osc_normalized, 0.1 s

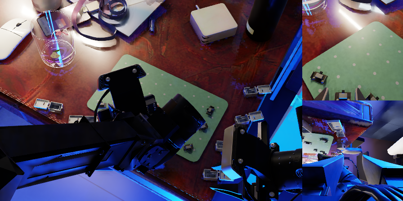R 249 -125 59, 12 78 -61, -99 15 0, 30. L 397 42 25, 76 31 -58, 39 -92 0, 26. Camera 0 1 704, 52 -2 -85, 1 -100 3

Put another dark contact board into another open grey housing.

[0.000, 0.000, 0.000, 0.000, 0.000, 0.000, 0.31, -0.003, -0.001, -0.032, 0.006, 0.000, -0.021, 0.44]
